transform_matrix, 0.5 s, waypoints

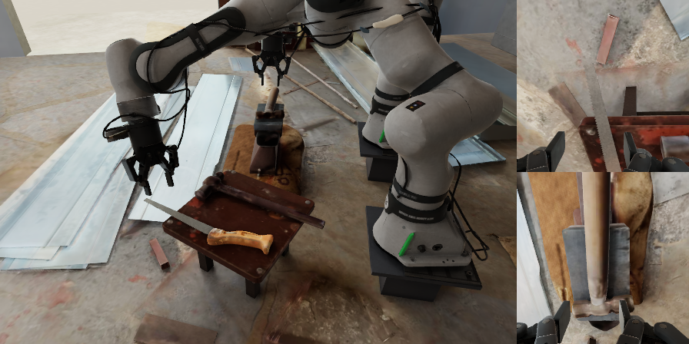R 420 -299 320, 0 25 -97, -100 -3 0, 54. L 612 279 268, -24 34 -91, -53 -83 -17, 63. Camera 240 900 829, 15 -78 -60, -98 -18 -1
right matrix: 0.029 -1.000 -0.003 0.420 -0.969 -0.029 0.245 -0.299 -0.245 -0.004 -0.969 0.320; gripper: 0.054
left matrix: 0.815 -0.527 -0.240 0.612 -0.440 -0.833 0.337 0.279 -0.378 -0.169 -0.910 0.268; gripper: 0.063

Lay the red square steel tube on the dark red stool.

right matrix: 0.029 -1.000 -0.004 0.420 -0.969 -0.029 0.246 -0.299 -0.246 -0.003 -0.969 0.320; gripper: 0.055
left matrix: 0.739 -0.647 -0.188 0.675 -0.561 -0.746 0.360 0.252 -0.373 -0.161 -0.914 0.230
